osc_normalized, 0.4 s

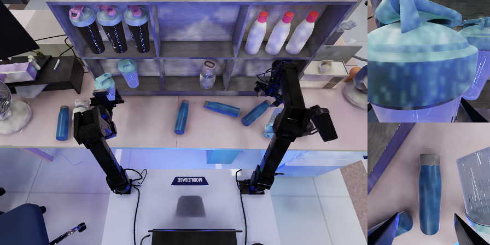R 405 -386 124, 6 -3 -100, -75 -66 -3, 73. L 458 426 137, 99 11 2, 11 -99 0, 80. Camera -162 25 952, 47 1 -88, 0 -100 -1

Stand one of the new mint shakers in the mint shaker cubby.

[-0.026, 0.022, -0.059, 0.025, 0.056, -0.021, -0.68, 0.023, 0.052, 0.009, 0.007, -0.050, 0.004, 0.10]
